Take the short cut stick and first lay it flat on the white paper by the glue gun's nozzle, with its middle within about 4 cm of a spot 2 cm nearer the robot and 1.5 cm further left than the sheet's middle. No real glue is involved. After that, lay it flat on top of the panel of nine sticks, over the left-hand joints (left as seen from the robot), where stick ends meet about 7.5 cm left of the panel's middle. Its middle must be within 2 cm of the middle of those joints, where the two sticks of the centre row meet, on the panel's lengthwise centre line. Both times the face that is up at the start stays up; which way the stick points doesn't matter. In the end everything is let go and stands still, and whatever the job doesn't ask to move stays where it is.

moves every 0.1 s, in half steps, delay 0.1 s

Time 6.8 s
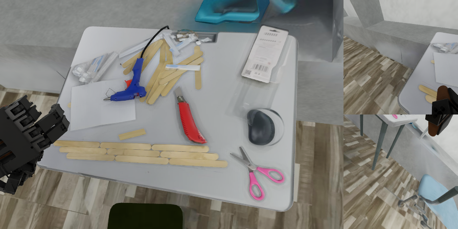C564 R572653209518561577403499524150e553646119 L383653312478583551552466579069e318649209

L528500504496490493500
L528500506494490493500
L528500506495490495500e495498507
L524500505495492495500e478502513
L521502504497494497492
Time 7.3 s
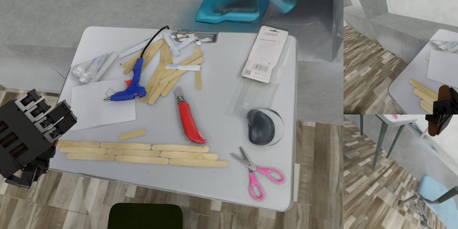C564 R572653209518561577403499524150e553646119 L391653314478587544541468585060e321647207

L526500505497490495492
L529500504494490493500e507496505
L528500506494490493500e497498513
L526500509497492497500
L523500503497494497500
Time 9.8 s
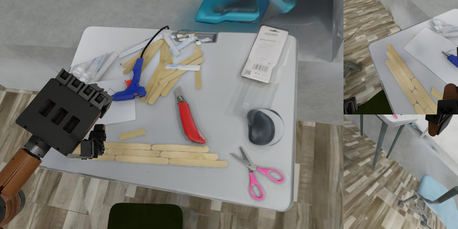C564 R572653209518561577403499524150e553646119 L419656320487597519500481598029e342636209

L509500502500498498500
L507500503
L508500500498498498500
L506498501
L506498501500498498500
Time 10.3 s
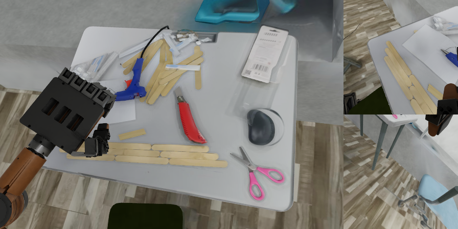C564 R572653209518561577403499524150e553646119 L421656321488598517497483598029e344635209

L504500501
L504500501500498500500
L504498501
L506498501500498498500
L506500501
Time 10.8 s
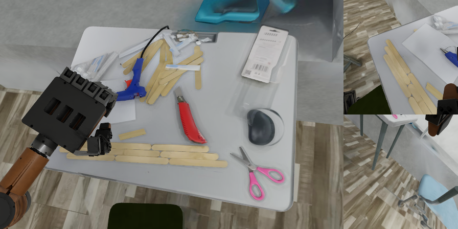C564 R572653209518561577403499524150e553646119 L422656321489598516495483598029e345634209

L506500501498498498500
L504498501
L504498501
L504500501500498500500
L504500501
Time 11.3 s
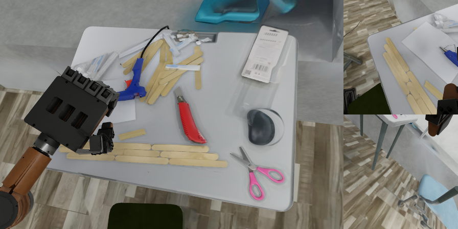C564 R572653209518561577403499524150e553646119 L423657321490598515493484599029e347633209

hold
hold
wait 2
L508508498500500500488
L514518499500500500488
L516522499
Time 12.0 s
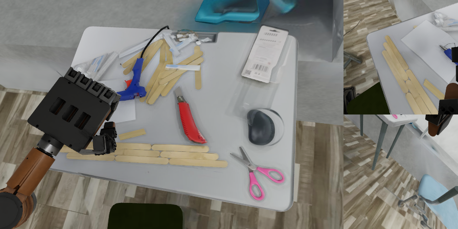C564 R572653209518561577403499524150e553646119 L425658321490598515493484599017e347633210

L514522499
L510518500
L510516500
L510518500
L510518500
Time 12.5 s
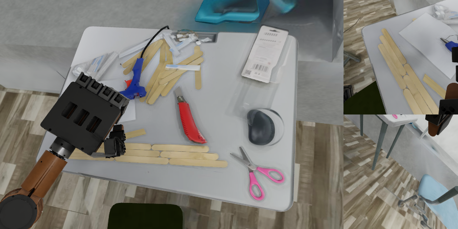C564 R572653209518561577403499524150e553646119 L428663321490598515493484599017e345633214

L508516500
L508514500
L508514500
L504510501e490498519
L502508500500500500493e490498519
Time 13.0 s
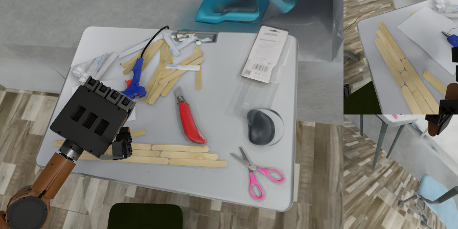C564 R572653209518561577403499524150e553646119 L430668321490598515493484599017e344632218

L504510499500500500493
L502510502
L502508502
L502508500
L502508500
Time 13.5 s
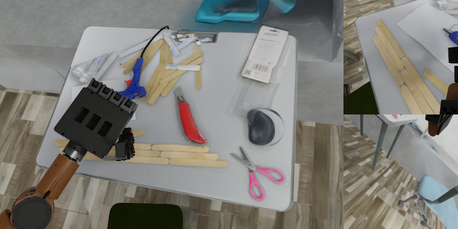C564 R572653209518561577403499524150e553646119 L431670320490598515493484598010e342631221

L502506500
L500506500
L500506500e493498514
L500504502e493496516
L502504502
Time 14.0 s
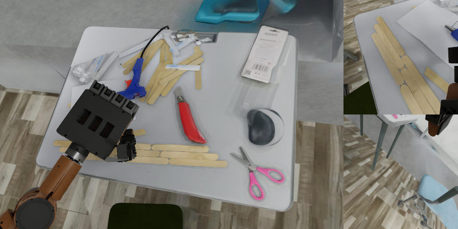C564 R572653209518561577403499524150e553646119 L431672320490598515493484598010e341631223

L502504500
L502504500
L500504500
L500504500
L500504500
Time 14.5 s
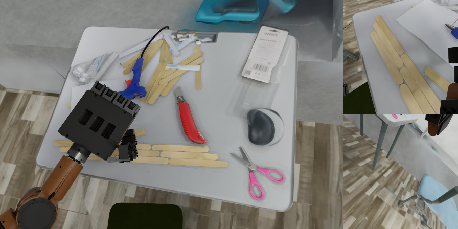C564 R572653209518561577403499524150e553646119 L432673320490598515493484598010e341630224

L500504502
L502506502
L502504500
hold
Le492498512
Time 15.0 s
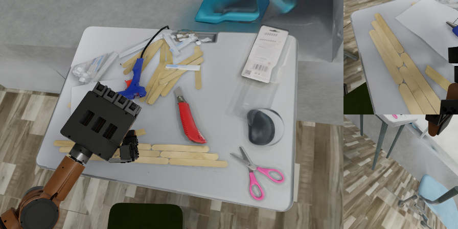C564 R572653209518561577403499524150e553646119 L432674320490598515493484598010e341630225

Le492498512
hold
hold
hold
hold
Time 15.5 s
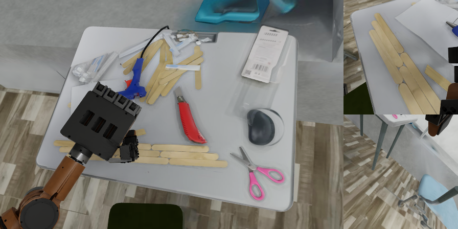C564 R572653209518561577403499524150e553646119 L432674320490598515493484598010e341629226

hold
hold
hold
hold
L500506502
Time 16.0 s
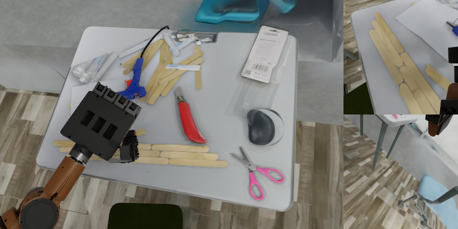C564 R572653209518561577403499524150e553646119 L432674320490598515493484598010e341629227

L501512504
L503510503
L502508502
L502508502
L500508502
